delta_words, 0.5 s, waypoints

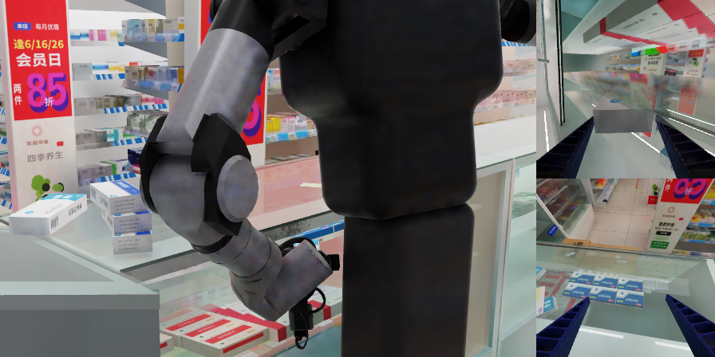R 343 87 1511, -68 55 49, 58 -1 82, 103. L 61 407 1157, 11 26 96, -99 9 9, 86. Camera 297, 0 21 98, 100 0 0

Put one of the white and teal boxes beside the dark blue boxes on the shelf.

R open 1 L left 31 up 1 away 1 tipaway 1 ccw 9 tipleft 5 open 3
